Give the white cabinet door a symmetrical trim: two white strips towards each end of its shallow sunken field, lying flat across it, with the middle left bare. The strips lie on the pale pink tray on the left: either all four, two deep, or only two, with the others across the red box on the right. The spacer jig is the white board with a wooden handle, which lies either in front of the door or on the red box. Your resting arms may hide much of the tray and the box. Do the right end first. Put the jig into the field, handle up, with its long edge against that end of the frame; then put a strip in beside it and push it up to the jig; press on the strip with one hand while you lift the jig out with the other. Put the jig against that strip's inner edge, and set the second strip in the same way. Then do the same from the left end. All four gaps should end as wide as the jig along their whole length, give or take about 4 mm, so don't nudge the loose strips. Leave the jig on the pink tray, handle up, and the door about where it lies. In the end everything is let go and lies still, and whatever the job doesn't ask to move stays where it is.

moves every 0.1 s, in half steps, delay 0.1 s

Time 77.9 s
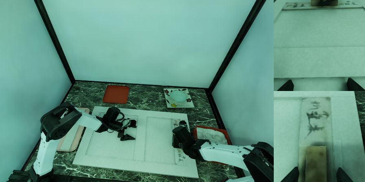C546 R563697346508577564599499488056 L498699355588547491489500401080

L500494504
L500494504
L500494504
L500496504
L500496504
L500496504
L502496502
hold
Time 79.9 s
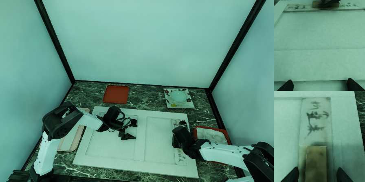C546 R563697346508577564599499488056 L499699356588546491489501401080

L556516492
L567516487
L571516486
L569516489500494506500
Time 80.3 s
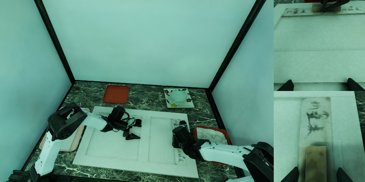C546 R563697346508577564599499488056 L507699356589545490488501401080

L567518491500494506500
L567518491500494506500
L567518491500494506500
L567520491498494506500
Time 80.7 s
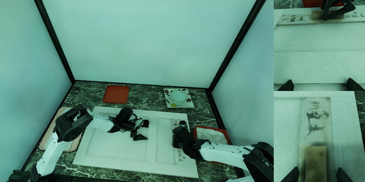C546 R563697346508577564599499488056 L518699355589545490488501401080

L567518489498494506500
L567518491498494506500
L563520489501494508500
L559520489501494508500
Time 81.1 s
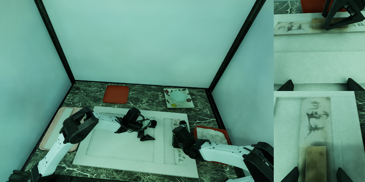C546 R563697346508577564599499488056 L529698354589544489488501401080

L545522490501494508500
L537522491500494506500
L529522492500494506500
L527524492500494506500
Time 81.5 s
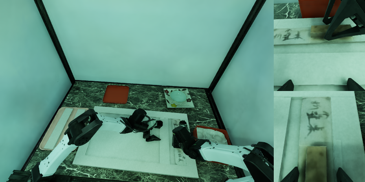C546 R563697346508577564599499488056 L536698353589544490488501401080

L523524492501496508500
L519524490501496508500
L515524491501496508500
L513524491502496506500
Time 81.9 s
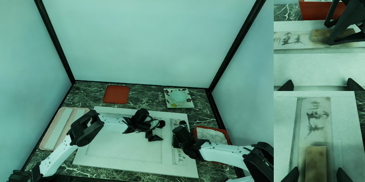C546 R563697346508577564599499488056 L539698353589545490489500401080

L515524491502496506500
L513524489502496506500
L513520489502496506500
L509520489500496506500
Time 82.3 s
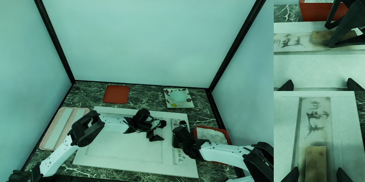C546 R563697346508577564599499488056 L540698353589545490489501401080

L509518489500496506500
L509518491500496506500
L507518491502498506500
L507518491502498506500
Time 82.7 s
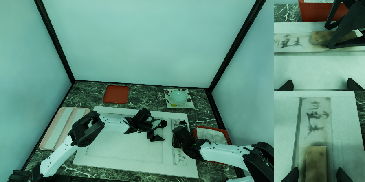C546 R563697346508577564599499488056 L541698353589545490489500401080

L505518492502498504500
L505518492
L505518492
L504518494
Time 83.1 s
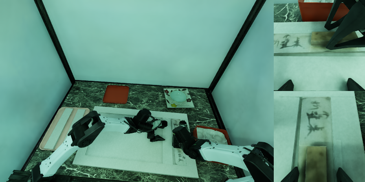C546 R563697346508577564599499488056 L542698353589546491489500401080

L500518496
L498518498
L496516500
L494516498
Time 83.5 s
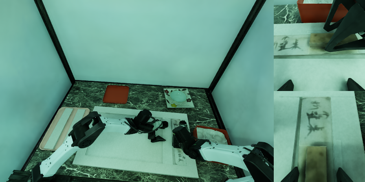C546 R563697346508577564599499488056 L543698352589545491489501401080

L494516498
L494516498
L494516498
L494516498
L494516498
L494516498
L494514498
L496494500500500502500
L500474502502498498500
L502454504506498496500
L504434504508498493500
L504436504508498493500
L502436504506498494500
L504436504505500492500
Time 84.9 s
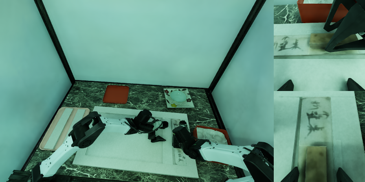C546 R563697346508577564599499488056 L543698352589545491490501401080

L504436504505500492500
L504436504505500492500
L504436504505500492500
L504438504505500492500
L504440506507502489500
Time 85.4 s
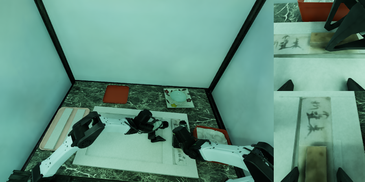C546 R563697346508577564599499488056 L542698352588547492491501400080

L508440505507502485500
L512444505507502485500
L488464505503502492500
L470484504500502496500
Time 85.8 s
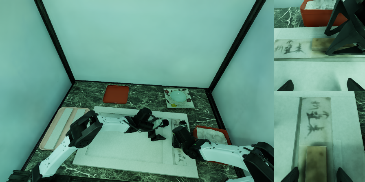C546 R563697346508577564599499488056 L542692352589546493491503400080

L460500503
L472512502496504500500
L483518509498502500500
L491522509
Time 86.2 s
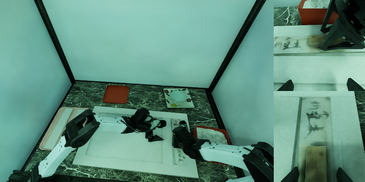C546 R563697346508577564599499488056 L538692351588547493491502400080

L492526505496502500500
L494530504
L496532506
L498530506
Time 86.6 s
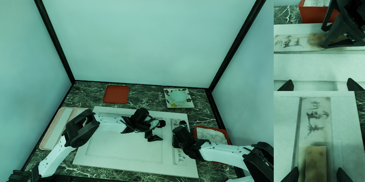C546 R563697346508577564599499488056 L537693351588547493491502400080

L498538506
L499546508
L496546506
L496546506
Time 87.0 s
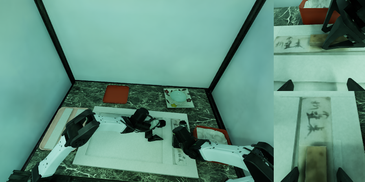C546 R563697346508577564599499488056 L538692351588546493491503400080

L496548506494502502500
L494550506494502504500
L494550506494502504500
L494550506494502504500
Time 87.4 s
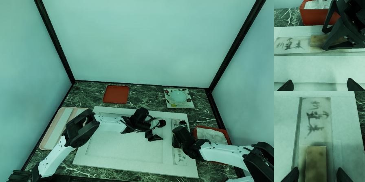C546 R563697346508577564599499488056 L538692351589546493490503401080

L496544506494502504500
L498528504
L504502504
L506492500
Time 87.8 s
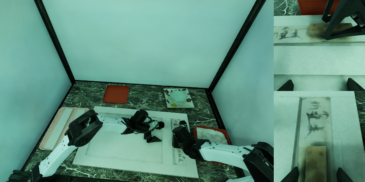C546 R563697346508577564599499488056 L536699352587548491490500401080

L504492500
L502496500
hold
hold
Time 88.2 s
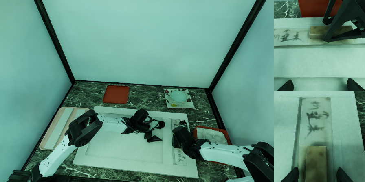C546 R563697346508577564599499488056 L537698352588547491489501401080

hold
L498518496498500502500
L496532494496500504500
L496534494496500506500
L496526494
L496524494496498504500
L494524494496498506500
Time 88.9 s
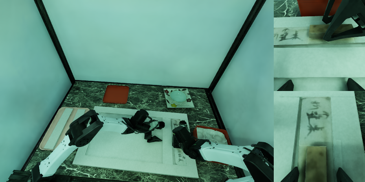C546 R563697346508577564599499488056 L537699352588547491489501401080

L494524494496498506500
L494524494496498506500
L494524494496498506500
L494522496
L492522499
L500520496498498502500
L508518493500498500500
L512518493
L514518497
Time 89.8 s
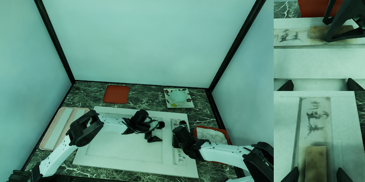C546 R563697346508577564599499488056 L538699352589545491489501401080

L512518495
L513518493500498506500
L513518491501498508500
L513518491501498508500
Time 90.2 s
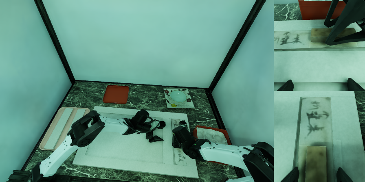C546 R563697346508577564599499488056 L540699353589544491489501401080

L509516491501500508500
L505514490501500508500
L505512490501500508500
L505510490501500508500
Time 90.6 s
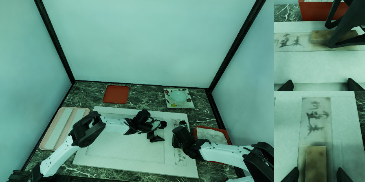C546 R563697346508577564599499488056 L541699353589544491490501401080

L503510490501500508500
L503510490501500508500
L501510492500500506500
L501510492500500506500
